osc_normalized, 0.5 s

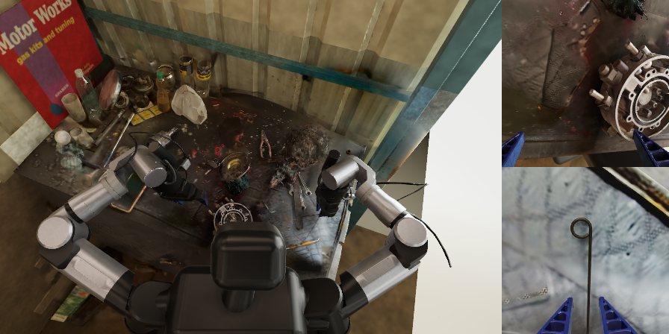R 378 -304 12, 0 0 -100, -98 -21 0, 24. L 361 162 123, 11 -35 -93, -20 -93 32, 97. Camera -133 -19 1097, 55 -2 -83, 0 -100 2

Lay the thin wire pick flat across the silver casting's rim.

[0.000, 0.000, 0.000, 0.008, 0.005, 0.011, 1.00, 0.013, 0.033, 0.009, -0.025, -0.005, -0.003, -0.86]
